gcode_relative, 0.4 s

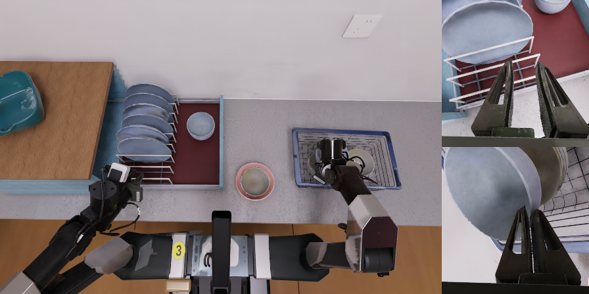R 291 -369 176, 40 -30 -86, -69 52 -50, 2. L 222 253 271, 80 -24 -55, -29 -96 0, 19. Camera 5 -1 1025, 38 0 -92, 1 -100 1

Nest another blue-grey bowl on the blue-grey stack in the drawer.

T1 G91 G1 X53.9 Y42.3 Z36.2 A0.1 B-1.0 C10.1 S0.0
T2 G91 G1 X0.0 Y0.0 Z0.0 A0.0 B0.0 C0.0 S20.3
